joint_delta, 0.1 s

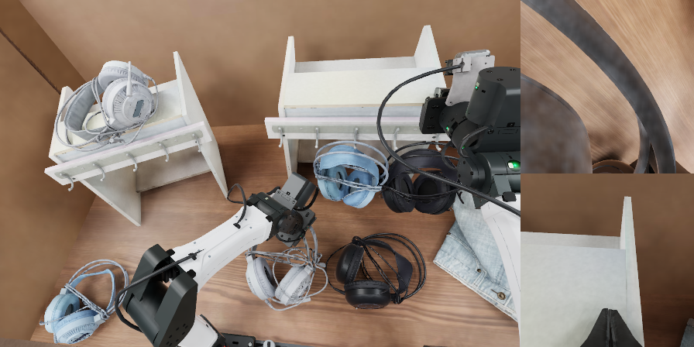R joints 3 82 91 -28 0 -1, 446 -232 426, 95 4 -32, 4 -100 1, 0. L joints -35 94 65 -40 1 -86, 303 35 111, 28 -21 -94, 73 -59 35, 42. Camera -9 -15 859, 53 20 -82, 11 -98 -17

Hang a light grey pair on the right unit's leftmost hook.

R503515487479505505500 L468405430562411497458
